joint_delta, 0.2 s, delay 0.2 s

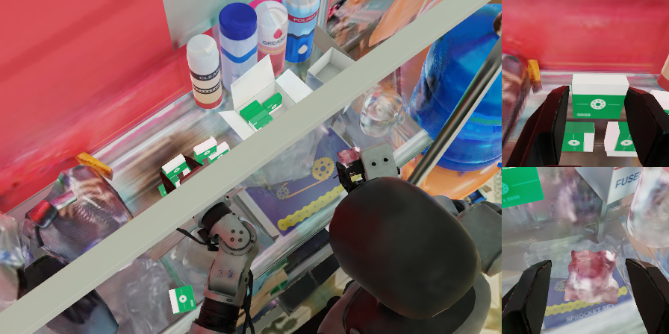R joints -1 -39 28 -55 57 27 -76, 225 -169 34, 84 -27 -48, -31 -95 0, 54. L joints -41 38 -37 -20 -52 18 55, 381 95 85, 99 1 -15, 1 -100 0, 40. Camera 15 222 959, 31 -24 -92, -61 -79 0

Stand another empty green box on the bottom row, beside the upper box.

R500500500500500500500501 L519489483522533463475495
